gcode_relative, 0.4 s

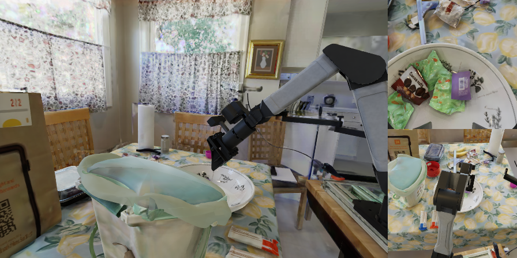R 423 -208 123, 62 -25 -74, -41 -91 -4, 59. Camera 423 456 405, 14 -97 -22, -99 -16 5

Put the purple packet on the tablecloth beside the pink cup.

G91 G1 X13.9 Y-17.8 Z-8.9 A0.6 B-0.5 C-0.7 S61.7
